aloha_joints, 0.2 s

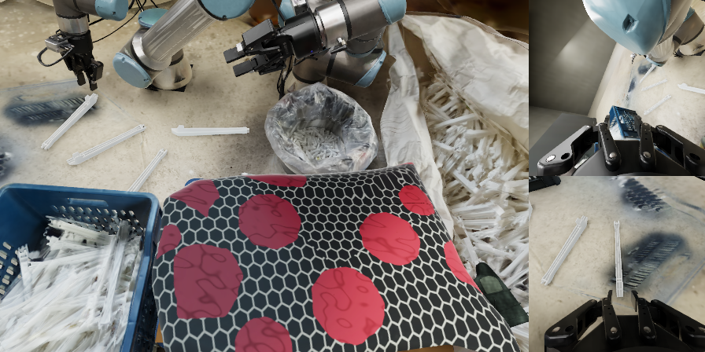R joints -11 -135 156 -113 -77 -261, 158 -450 68, 21 -8 -97, -34 -94 0, 41. L joints 74 -108 131 -169 -141 -81, 387 55 401, 29 -89 -35, -42 21 -88, 53. Camera 924 147 842, -55 -1 -84, -11 99 6
[1.296, -1.885, 2.294, -2.953, -2.464, -1.418, 0.60, -0.194, -2.350, 2.717, -1.970, -1.340, -4.555, 0.47]

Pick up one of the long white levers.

[1.296, -1.885, 2.294, -2.953, -2.464, -1.418, 0.60, -0.233, -2.356, 2.726, -1.956, -1.330, -4.631, 0.47]
